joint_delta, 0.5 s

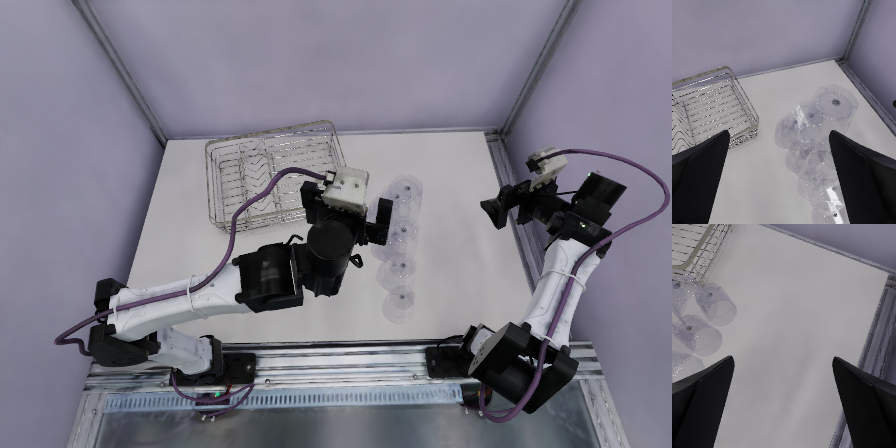R joints -37 63 62 -37 -56 -34, 298 -365 279, 85 41 -34, 43 -90 0, 90. L joints -80 82 87 -14 -61 -8, 210 -38 416, 94 -32 -7, -32 -95 2, 89. Camera -156 -6 947, 51 1 -86, -3 -100 -2

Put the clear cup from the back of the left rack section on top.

R500500500500500500501 L499509502492500493501
